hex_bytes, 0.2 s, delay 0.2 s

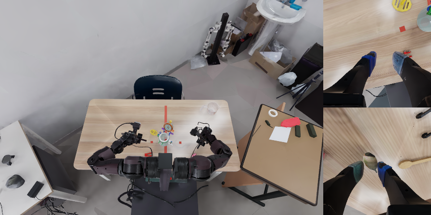R 297 1290 471, 2 100 4, 55 -5 83, 20. L -162 1153 460, 12 91 40, 96 0 -29, 25. Camera 1337, 0 86 51, 100 0 0

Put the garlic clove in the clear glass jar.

9067427717D384D829D9D800800800800800800BC0
